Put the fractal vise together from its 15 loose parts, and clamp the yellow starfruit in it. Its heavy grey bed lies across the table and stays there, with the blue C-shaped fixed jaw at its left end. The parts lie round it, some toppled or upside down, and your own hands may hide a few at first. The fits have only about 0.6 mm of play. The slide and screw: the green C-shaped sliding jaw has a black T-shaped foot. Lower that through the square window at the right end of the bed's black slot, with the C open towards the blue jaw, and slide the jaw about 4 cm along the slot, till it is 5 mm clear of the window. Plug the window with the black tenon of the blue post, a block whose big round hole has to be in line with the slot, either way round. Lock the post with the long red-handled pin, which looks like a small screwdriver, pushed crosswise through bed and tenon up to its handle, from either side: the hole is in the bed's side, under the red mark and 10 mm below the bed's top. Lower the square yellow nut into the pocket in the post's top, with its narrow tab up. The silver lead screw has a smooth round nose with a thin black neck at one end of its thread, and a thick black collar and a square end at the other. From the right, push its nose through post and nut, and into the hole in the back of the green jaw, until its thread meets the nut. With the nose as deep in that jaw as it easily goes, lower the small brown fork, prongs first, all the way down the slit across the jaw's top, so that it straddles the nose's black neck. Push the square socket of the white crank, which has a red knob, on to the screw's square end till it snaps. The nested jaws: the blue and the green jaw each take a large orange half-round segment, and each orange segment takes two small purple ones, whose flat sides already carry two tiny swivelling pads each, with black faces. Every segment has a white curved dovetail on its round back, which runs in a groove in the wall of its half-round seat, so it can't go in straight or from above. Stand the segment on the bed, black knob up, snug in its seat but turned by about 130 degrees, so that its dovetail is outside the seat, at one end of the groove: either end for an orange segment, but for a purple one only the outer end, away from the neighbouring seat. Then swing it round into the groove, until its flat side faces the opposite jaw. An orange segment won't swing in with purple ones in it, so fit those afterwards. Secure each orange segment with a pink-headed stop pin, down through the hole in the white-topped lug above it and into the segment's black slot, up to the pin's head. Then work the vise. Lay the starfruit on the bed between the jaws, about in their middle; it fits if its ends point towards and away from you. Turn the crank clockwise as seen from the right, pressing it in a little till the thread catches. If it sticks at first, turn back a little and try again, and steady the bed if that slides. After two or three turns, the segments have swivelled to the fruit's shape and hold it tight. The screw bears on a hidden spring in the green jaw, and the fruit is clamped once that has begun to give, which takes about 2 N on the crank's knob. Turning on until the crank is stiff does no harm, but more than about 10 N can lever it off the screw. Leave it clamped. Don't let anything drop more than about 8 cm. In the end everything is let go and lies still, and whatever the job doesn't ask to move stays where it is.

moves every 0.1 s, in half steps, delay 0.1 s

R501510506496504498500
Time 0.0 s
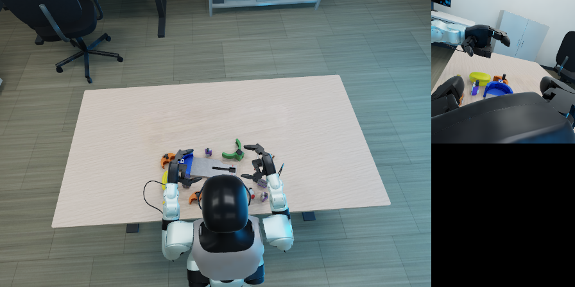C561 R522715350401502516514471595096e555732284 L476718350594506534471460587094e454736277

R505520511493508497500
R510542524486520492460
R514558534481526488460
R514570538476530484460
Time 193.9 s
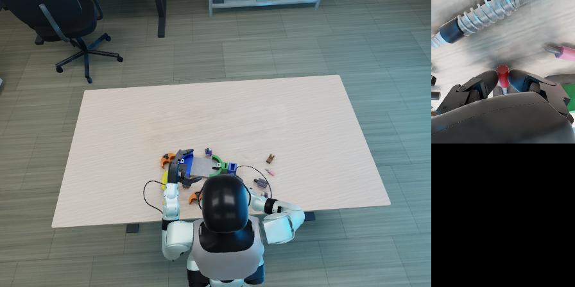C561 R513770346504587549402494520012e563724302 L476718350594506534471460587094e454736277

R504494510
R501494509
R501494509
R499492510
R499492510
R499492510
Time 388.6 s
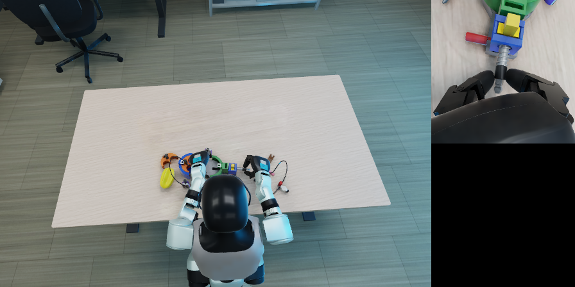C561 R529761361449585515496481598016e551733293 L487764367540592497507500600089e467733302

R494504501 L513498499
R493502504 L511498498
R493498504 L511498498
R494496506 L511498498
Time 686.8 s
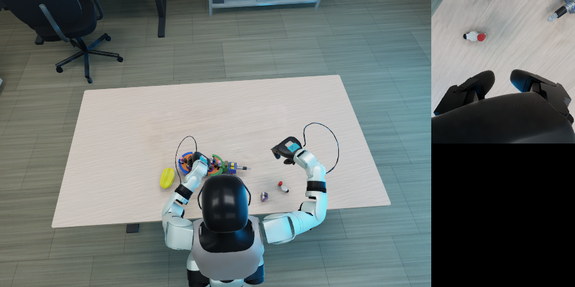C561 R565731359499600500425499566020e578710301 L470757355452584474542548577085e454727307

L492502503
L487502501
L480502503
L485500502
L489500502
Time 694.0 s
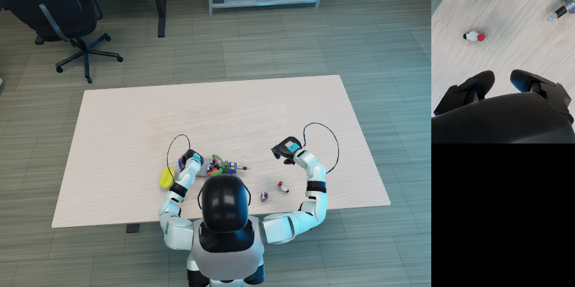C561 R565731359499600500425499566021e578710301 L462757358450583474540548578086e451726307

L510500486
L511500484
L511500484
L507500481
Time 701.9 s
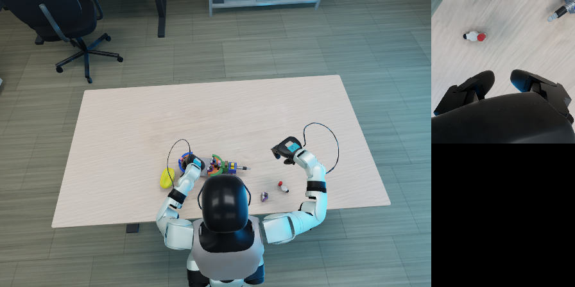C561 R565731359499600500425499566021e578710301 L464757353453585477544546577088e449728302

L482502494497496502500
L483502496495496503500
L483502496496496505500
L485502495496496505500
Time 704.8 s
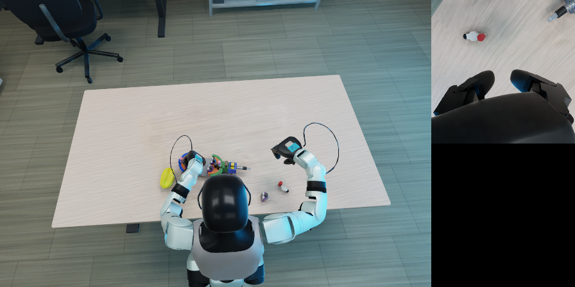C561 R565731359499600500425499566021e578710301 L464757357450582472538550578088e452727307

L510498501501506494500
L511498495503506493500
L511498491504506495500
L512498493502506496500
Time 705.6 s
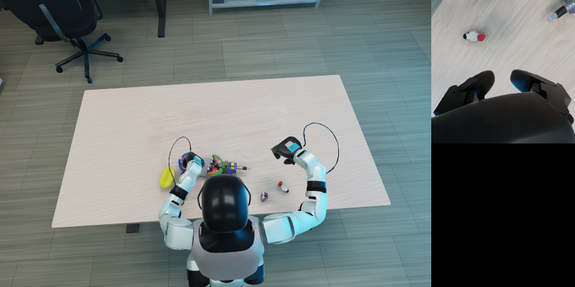C561 R565731359499600500425499566021e578710301 L463758355450582472539550577088e451727305

L506496491504504495500
L503496493504504495500
L500496496504504495500
L498498497501504494500
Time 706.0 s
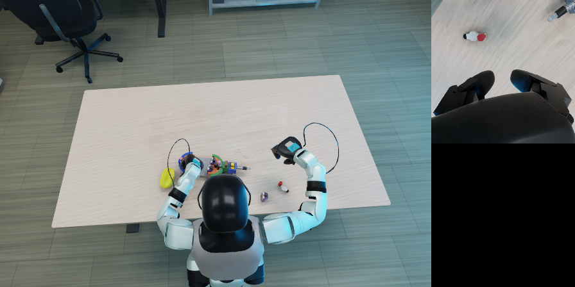C561 R565731359499600500425499566021e578710301 L462757353450582473539550578088e450728303

L502498499501504494500
L502498499
L497498499
hold
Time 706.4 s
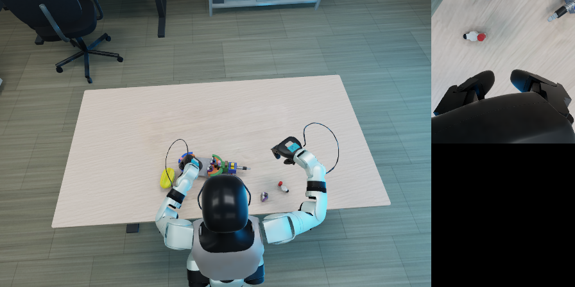C561 R565731359499600500425499566021e578710301 L461757352451583473540549578088e448728302

L499498503
hold
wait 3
R499504494498504504500 L504498502
R498508489495508508500 L506498501
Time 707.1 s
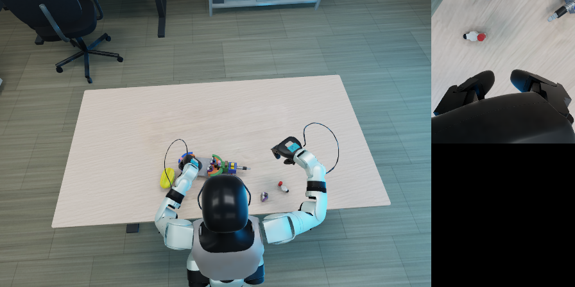C561 R565731359499600500425499567021e578710301 L461757352452584474542548577088e448728302

R493514481493516519500 L510490501
R490520476491520527500 L514480500
R488524470489526532511 L516460499
R488522470489528535511 L515446502
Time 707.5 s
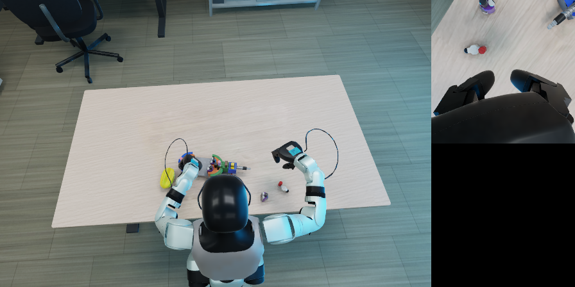C561 R564735355488599494432496574022e578713297 L461755352451583472540550577088e448727303

R488522472491526534509 L510430501503502493500
R490518476491524531507 L503420498504500491500
R493514481493518523506 L505432497504500488500
R491516477491518524505 L497434495507494481500
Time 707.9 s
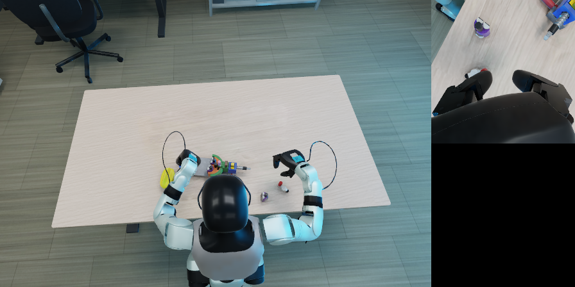C561 R562740349469595491447490584027e576718290 L460743352453584473538548579088e446724305

R490520473491520527505 L489432493508490474500
R491518477493518523500 L491444496507492477500
R492516479491520524500 L488454496509490473500
R491520475489522528500 L481460493511486468500e472484489
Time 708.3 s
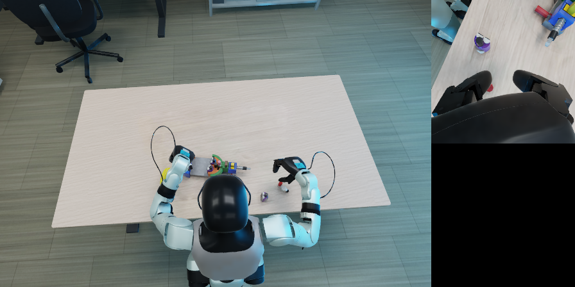C561 R561743345455589490458488590028e573722285 L457733351464589473538541583088e443722306

R489528467486526534500 L471464492512480462500e465484477
R488530465486526534500 L471474492511480460500
R486528466488526533500 L474486492512480459500
R488528465488526533500 L472488494514480461500
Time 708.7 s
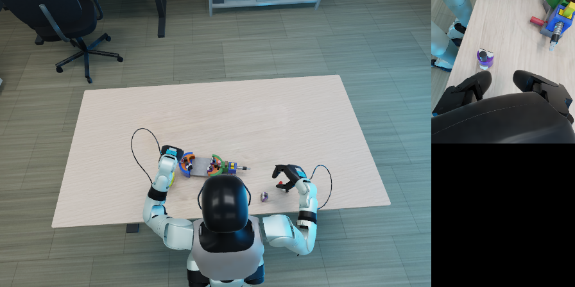C561 R559748340437577492475490596028e569725279 L451728349485595474533530590088e438720303

R488528465489528535500 L471492495515480463500
R488528465486528534500 L469494496515480463500
R488530465486526534500 L466500495514480461500e489508462
R488530465485526533500 L466502495514478461500e491508463
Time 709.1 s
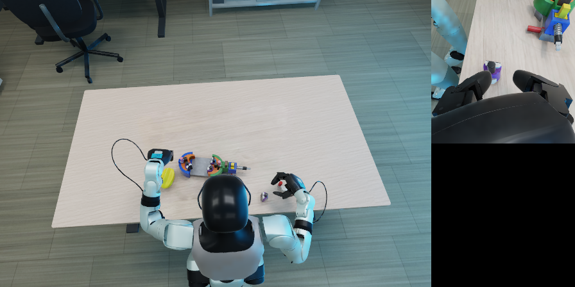C561 R557753334422563499494494600028e564727272 L445727347509598480524517595088e436721297

R489524471490520525500 L468506494514478461500
R492516479493514519500 L471504495514480466500
R494510487495506510500 L479504497511486472500
R494508490497502507500 L485504498508490479500
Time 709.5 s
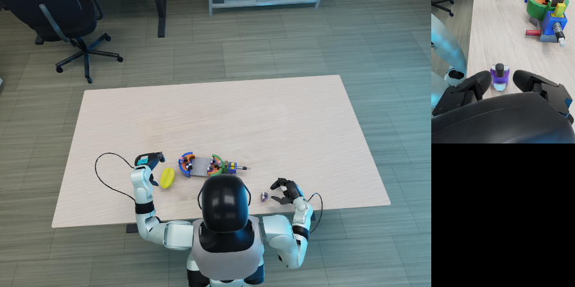C561 R555756330415552506506498600028e560728269 L438728346531594489513507599088e436723291

R495506491 L489506497507492481500
R495504491 L489510497506492482500
R495504491 L489508497506492482500
R495504491 L494506499504496488500
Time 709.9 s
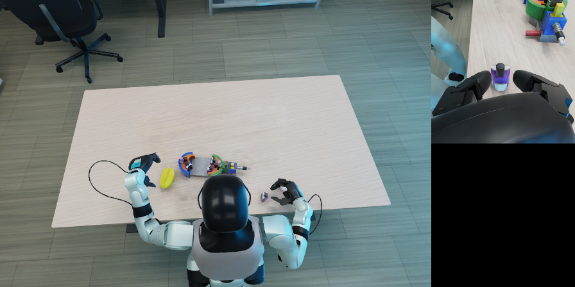C561 R555757330414550506507499600028e560728269 L435729345541591495506503600088e436724289

R494502494 L496508498504496488500
R495502496 L494512499504496488500
R496500498 L497510499504498491500
L503506501503500493500
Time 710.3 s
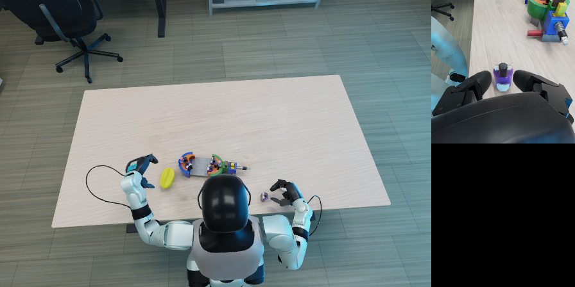C561 R555757329414550506507500600028e560728268 L433730345547588498502501600088e437725288

L506504501
L507504500
L507504500
L507504500
L504502500
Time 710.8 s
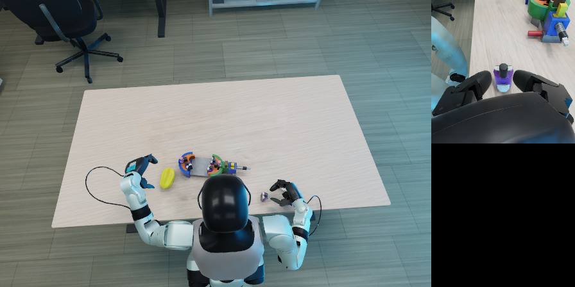C561 R555757329413550506506500600028e560728268 L433730345548588499502500600088e437725288

L504502500
hold
hold
hold
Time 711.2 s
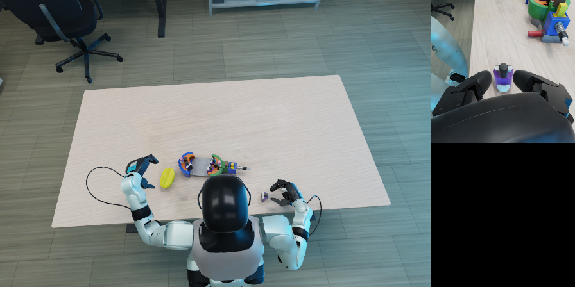C561 R555757329413550506506500600028e560728268 L434730345549587499503500600088e437725288

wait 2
R494504501498502501500
R489506502
R482510502
R482514502
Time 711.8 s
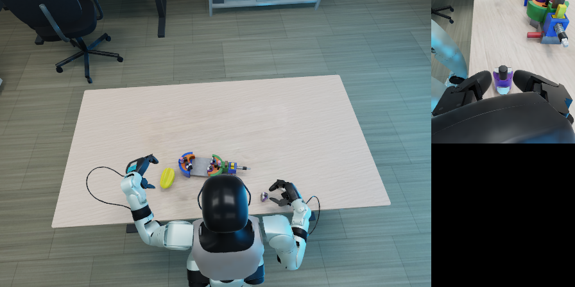C561 R553757329413548507508500600028e559728268 L434730345549587499503500600088e437725288

R484514501498500497500
R488512500
R488510500
R487510501
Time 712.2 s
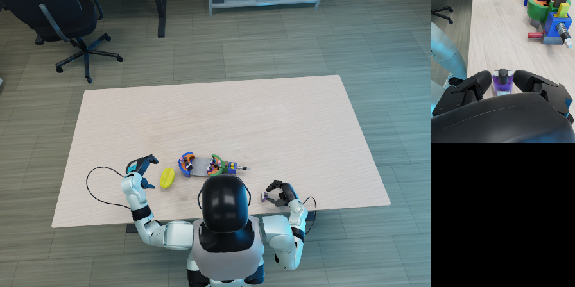C561 R551759329413548507508501600028e557729268 L434730345549587499503500600088e437725288

R487510501
R489508502
R492506503
R496504500499498498470
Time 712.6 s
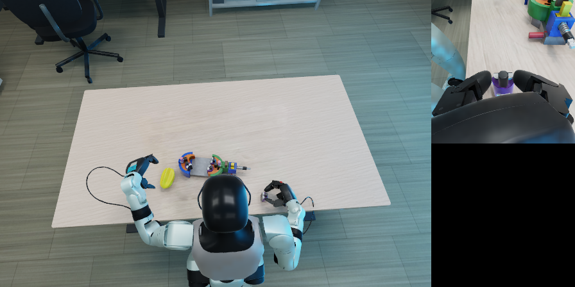C561 R549760329413549507508501600028e556729267 L434730345549587499503500600088e437725288

R497504499499498498470
R498502501499498498480
R498502501499498498492
R498502501499498498492
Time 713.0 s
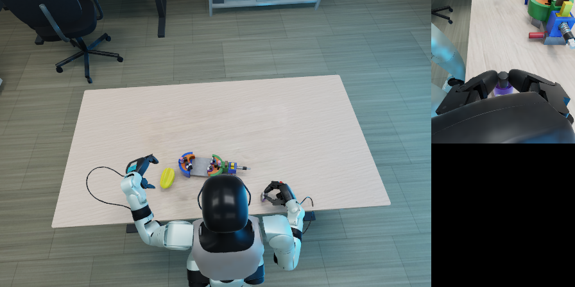C561 R548760330413548507508501600012e556729268 L434730345549587499503500600088e437725288

R500502500499500498492
hold
hold
hold
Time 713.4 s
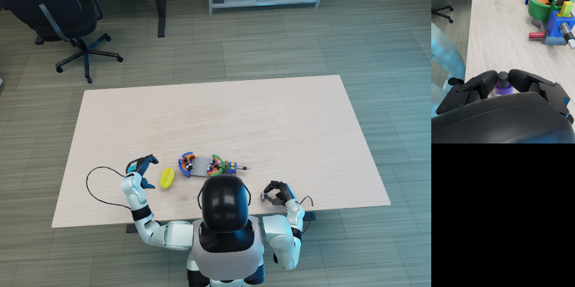C561 R548760330413549506507501600012e556729268 L434730345549587499503500600088e437725288

hold
R500494500
R500488500
R497458499
R497428502
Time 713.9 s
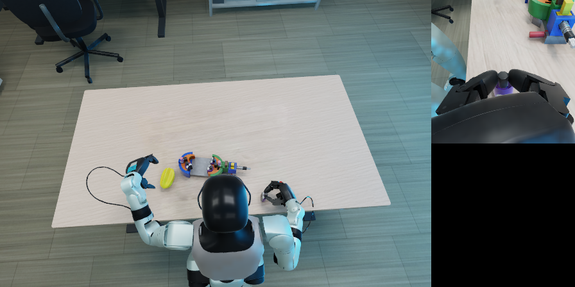C561 R548759329413550506508503600012e556729267 L434730345549587499503500600088e437725288

R486408511
R476400517506500506492
R455420526505500509492
R441442530503500512492
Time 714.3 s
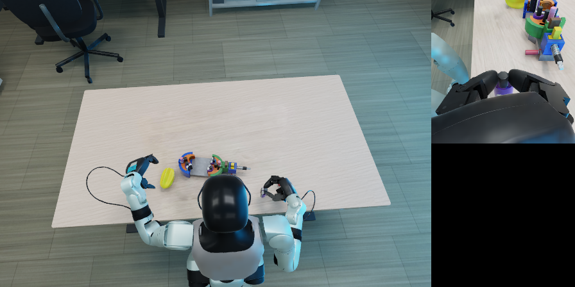C561 R545746331413549506508502600012e556729267 L434730345549587499503500600088e437725288

R444468523501498509492
R440482521500498507492
R430490520500496507492
R431492521501496506492
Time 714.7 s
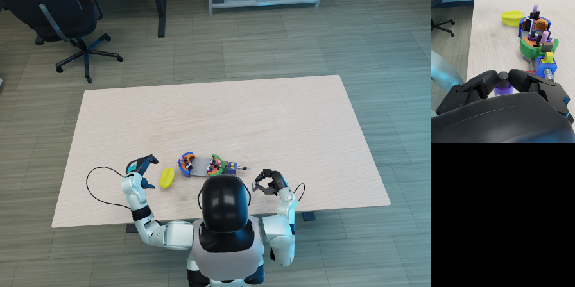C561 R536740336410543506508502600012e553731271 L434730345549587499503500600088e437725288

R426494517501494502492
R421496513501494502492
R416496512501494502492
R411498504502490499492
